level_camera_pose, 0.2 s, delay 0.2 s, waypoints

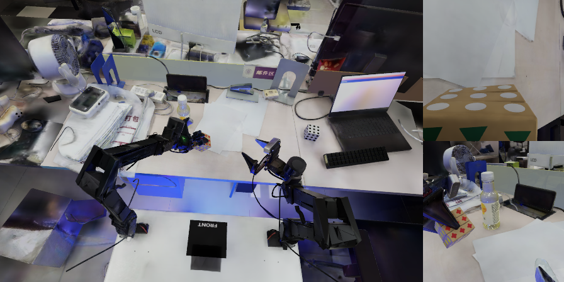R 176 752 470, -74 0 68, 67 7 74, 88. L -22 823 534, 66 64 39, 71 -70 -5, 57. Camera 941, 2 83 55, 100 -3 0
R544688367426500568567507574088 L494706384566564539571430495057

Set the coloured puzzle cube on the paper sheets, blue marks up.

R526692372404500529529501596088 L494697377590523536526403499016
